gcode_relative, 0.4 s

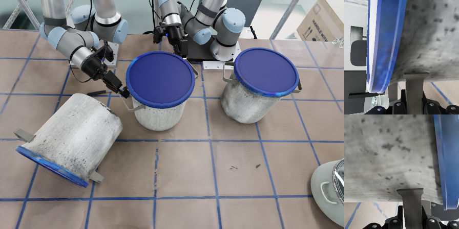R 447 -126 211, 52 77 -37, 33 21 92, 23. L 300 100 210, 89 23 -38, -34 -21 -92, 20. Camera 867 4 795, -49 6 -87, 2 100 6

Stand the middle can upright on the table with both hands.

T1 G91 G1 X-1.5 Y-1.6 Z-2.5 A0.0 B0.0 C0.0 S0.0
T2 G91 G1 X-1.6 Y-0.7 Z-3.2 A0.0 B0.0 C0.0 S0.0
